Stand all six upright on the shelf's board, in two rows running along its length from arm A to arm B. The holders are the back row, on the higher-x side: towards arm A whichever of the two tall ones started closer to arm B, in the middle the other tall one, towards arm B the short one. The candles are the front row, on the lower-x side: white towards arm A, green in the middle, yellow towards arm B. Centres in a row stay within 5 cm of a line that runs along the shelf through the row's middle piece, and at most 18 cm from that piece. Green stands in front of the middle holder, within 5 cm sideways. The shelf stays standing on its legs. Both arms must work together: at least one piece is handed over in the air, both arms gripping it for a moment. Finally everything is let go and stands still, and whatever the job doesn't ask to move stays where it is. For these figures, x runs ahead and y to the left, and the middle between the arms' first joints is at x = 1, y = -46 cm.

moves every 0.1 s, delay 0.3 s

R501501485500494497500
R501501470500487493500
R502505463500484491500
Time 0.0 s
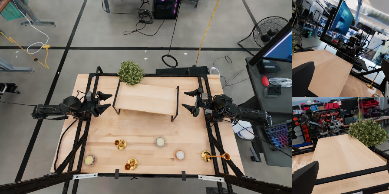C565 R557682328404503528528511595080 L452675324597484520511454412080

R503507464501484492500
R502506476501490494500
R501506476501490494500
R502508469501487493500
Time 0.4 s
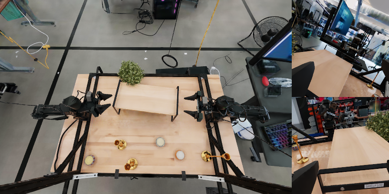C565 R558684316401512510512509599080 L452675324597484520511454412080

R502507475501489494500
R502507476501490493500
R502509470502488492500
R502507475502490494500
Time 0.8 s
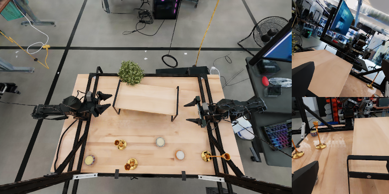C565 R559686305402521494495507600080 L452675324597484520511454412080

R502509476503490493500
R502512471504488491500
R502510476503490493500
R502512477503492491500
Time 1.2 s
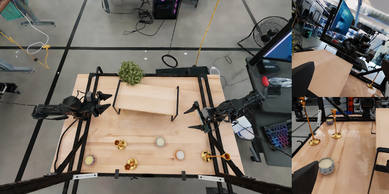C565 R559689295407530481481505598080 L452675324597484520511454412080

R502516473504491488500
R502512479504492492500
R501516481505493491500
R501523477506492487500
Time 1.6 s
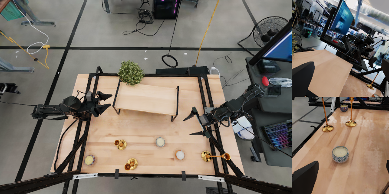C565 R560694285415542470468504595080 L452675324597484520511454412080

R501515482504494491500
R500517482504493491500
R499521477506490490500
R499516482504492492500
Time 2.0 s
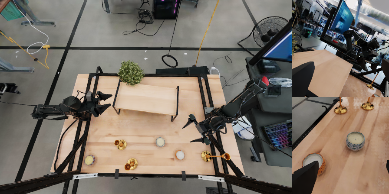C565 R561701276426557465458502591080 L452675324597484520511454412080

R500517481505491493500
R498519478506490492500
R500517481505491493500
R499514485504493495500
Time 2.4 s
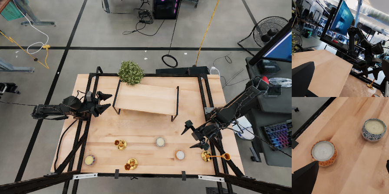C565 R560709269438568462449502586080 L452675324597484520511454412080

R499512486504494496500
R499511486504494496500
R499509489503495496500
R499507493502496497500
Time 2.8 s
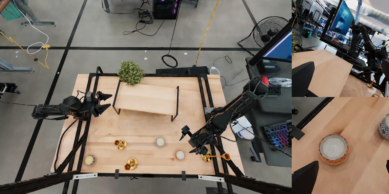C565 R560715261449576460440501580080 L452675324597484520511454412080

R499506494501497498500
R499505495
R499505496501498499500
R499504496
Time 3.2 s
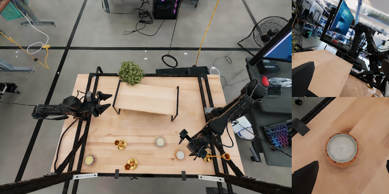C565 R560719257455580459434502575080 L452675324597484520511454412080

R500504497501499499500
R500503496501499499500
R499504497
R499502498501499500500
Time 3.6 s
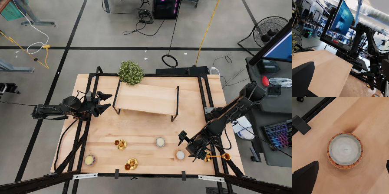C565 R559720256457581459432501574080 L452675324597484520511454412080

hold
hold
hold
hold
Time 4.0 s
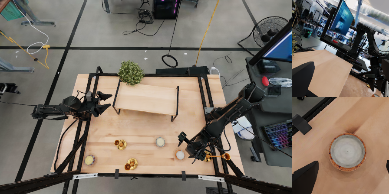C565 R559721255458581459431501573080 L452675324597484520511454412080

R498510496
R496519492
R493523492
R492521492
R492516493
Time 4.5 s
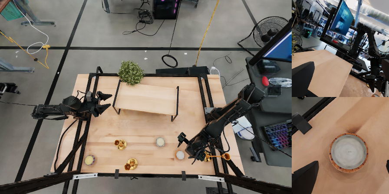C565 R559724253459582459431501572080 L452675324597484520511454412080

R493513494
R495509495
R497508496
R498504499500500500460
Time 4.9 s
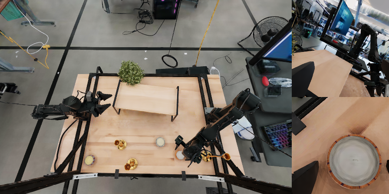C565 R556732250459582459431501572080 L452675324597484520511454412080

R499501500500500500460
R499500500500500500460
R500500501500500500460
R500500500500500500460
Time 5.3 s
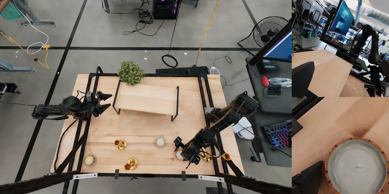C565 R555734249459582459431501572065 L452675324597484520511454412080

R500500501500500500460
R500493500
R500487500
R500476499
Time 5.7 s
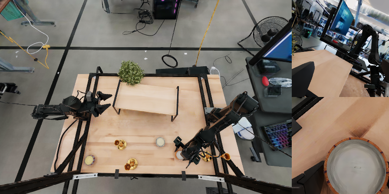C565 R555734249459582460431501572062 L452675324597484520511454412080

R499469499
R499479500
R499493500
hold
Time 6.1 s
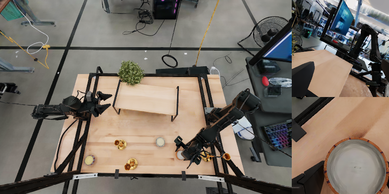C565 R555728249459582460431501573062 L452675324597484520511454412080

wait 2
R491491509500504500490
R481483519500508500490
R476479524500509500490
R476481524500508500490
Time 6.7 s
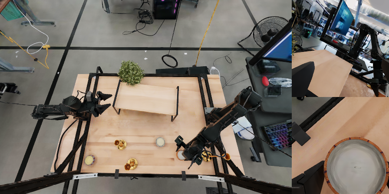C565 R554724250458582460432501573062 L452675324597484520511454412080

R479483521500508500490
R478484521500508500490
R477484522500508500490
R478484521500508500490
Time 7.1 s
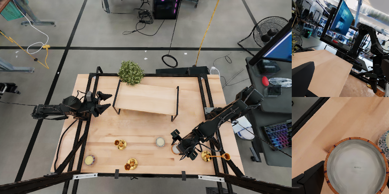C565 R545717259454582465441501581063 L452675325597484520511454412080

R479484521500508500490
R478484523500508500490
R479485521500508501490
R479486521500508500490
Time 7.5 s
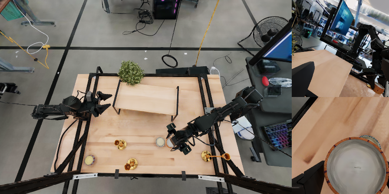C565 R536711267451582471450501587062 L452675325597484520511454412080

R477485523500508500490
R478485522500508500490
R479485521500508500490
R478484522500508500490
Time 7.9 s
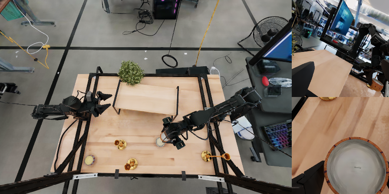C565 R527705276448582476460501592063 L452675325597484520511454412080

R478484522500508500490
R478485522500508500490
R478484523500508500490
R479484522500508501490
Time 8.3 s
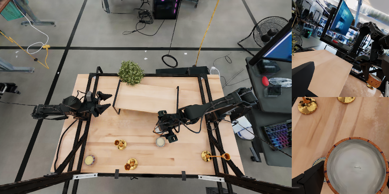C565 R518699284446582482470501595063 L452675325597484520511454412080

R479484522500508500490
R477484522500507500490
R478485522500507500490
R479485522500507500490
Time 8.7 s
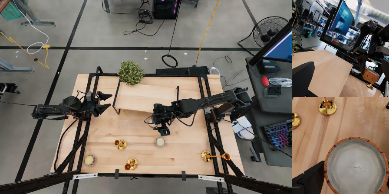C565 R510693293444582488481501598063 L452675325597484520511454412080

R478485523500507500490
R479485522500507500490
R478488523500506500490
R476489524500506500490
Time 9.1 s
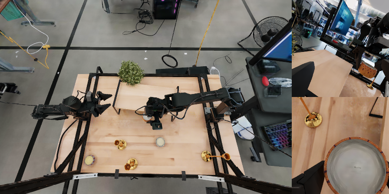C565 R501687302443582493490501599063 L452675325597484520511454412080

R478492522500505500490
R478496522500505501490
R476502524500505500490
R480503522500505500490
